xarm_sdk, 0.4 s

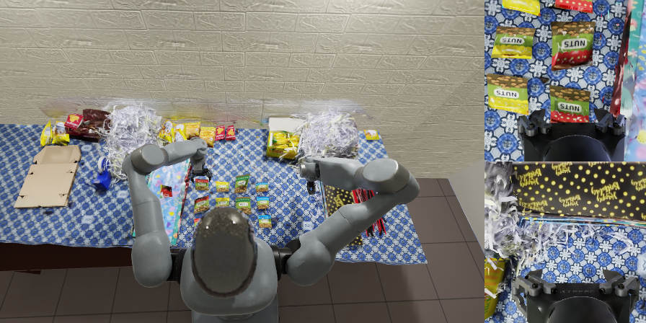R 420 -403 159, 18 -17 -97, -98 -6 -17, 101. L 498 170 35, -17 3 -98, -8 100 4, 86. Camera -90 -27 1339, 48 -3 -88, -4 -100 1
right.set_servo_cartesian([420.0, -403.2, 158.5, -170.2, -10.4, -88.5])
right.set_gripper_position(847)
left.set_servo_cartesian([498.5, 169.8, 34.8, 177.4, -9.8, -175.0])
left.set_gripper_position(716)

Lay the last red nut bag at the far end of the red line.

right.set_servo_cartesian([419.9, -403.2, 158.4, -170.2, -10.4, -88.4])
left.set_servo_cartesian([471.9, 210.1, 94.6, 176.2, -7.4, -170.4])
left.set_gripper_position(735)
